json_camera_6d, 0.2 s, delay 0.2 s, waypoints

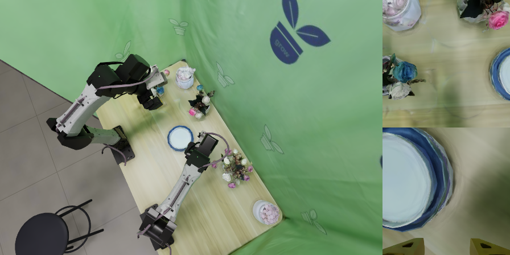R 15 105 918, -11 -10 99, 87 47 15, 29. L -151 -147 789, 41 -1 91, 45 87 -20, 94. Camera 1035, 0 -24 -97
{"right": {"position": [0.015, 0.105, 0.918], "rotation": [0.481, -0.876, -0.030, 0.869, 0.472, 0.146], "gripper": 0.029}, "left": {"position": [-0.151, -0.147, 0.789], "rotation": [0.791, -0.494, -0.360, 0.452, 0.870, -0.198], "gripper": 0.094}}

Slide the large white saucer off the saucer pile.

{"right": {"position": [0.010, 0.081, 0.925], "rotation": [0.436, -0.898, -0.054, 0.887, 0.419, 0.192], "gripper": 0.029}, "left": {"position": [-0.151, -0.147, 0.789], "rotation": [0.791, -0.494, -0.360, 0.452, 0.870, -0.198], "gripper": 0.094}}
